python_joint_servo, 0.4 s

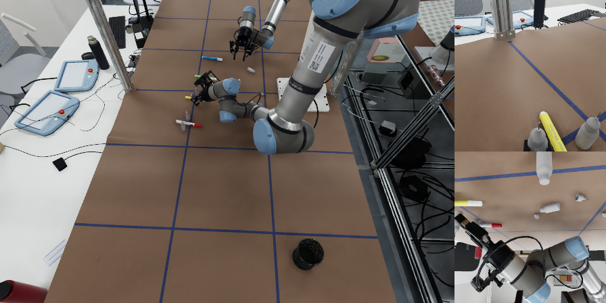R joints 24 -68 85 11 100 192, 359 -47 199, 18 94 -28, -98 19 0, 47. L joints -28 -126 -67 -157 -75 -43, 596 99 42, 66 -39 -64, -51 -86 -1, 20. Camera 383 1114 1006, 2 -57 -82, -100 -3 0
right.servo_j([0.411, -1.194, 1.489, 0.184, 1.754, 3.352])
right.gripper.move(0.047)
left.servo_j([-0.496, -2.192, -1.169, -2.748, -1.309, -0.750])
left.gripper.move(0.020)

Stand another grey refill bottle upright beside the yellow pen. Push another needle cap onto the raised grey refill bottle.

right.servo_j([0.388, -1.214, 1.523, 0.128, 1.705, 3.215])
left.servo_j([-0.492, -2.197, -1.149, -2.763, -1.306, -0.752])
left.gripper.move(0.000)
